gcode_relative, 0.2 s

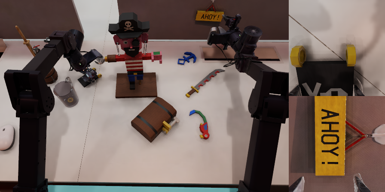R 705 -342 167, 97 25 -1, 1 2 100, 54. L 518 256 15, 12 -12 -99, -74 -67 0, 56. Camera -21 -14 690, 54 2 -84, 2 -100 -1

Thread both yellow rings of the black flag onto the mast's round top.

T1 G91 G1 X0.0 Y0.0 Z0.0 A0.0 B0.0 C0.0 S55.0
T2 G91 G1 X0.0 Y-0.2 Z3.2 A0.0 B0.0 C0.0 S14.7
